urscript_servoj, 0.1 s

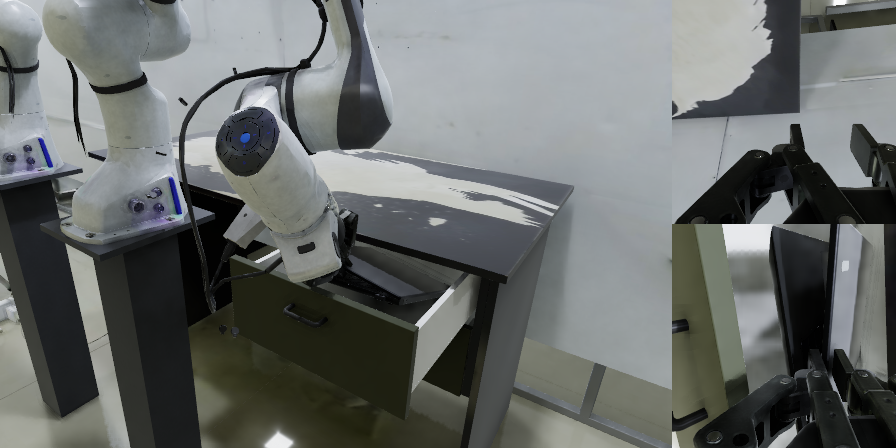R joints -81 27 -18 -136 64 123 -60, 66 -661 323, 67 11 -73, 74 -11 66, 13. L joints 0 -61 8 -160 5 129 7, 360 300 718, 49 -1 -87, 6 100 2, 40. Camera -475 -1017 665, 76 52 -39, 57 -82 3
servoj([-1.4116, 0.4712, -0.3078, -2.3776, 1.1160, 2.1421, -1.0506]) # right
rq_move(218) # right
servoj([0.0069, -1.0693, 0.1466, -2.8002, 0.0825, 2.2514, 0.1221]) # left
rq_move(139) # left

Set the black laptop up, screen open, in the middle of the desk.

rq_move(242) # right
servoj([0.0350, -1.1125, 0.1463, -2.8190, 0.0935, 2.2258, 0.0858]) # left
rq_move(138) # left
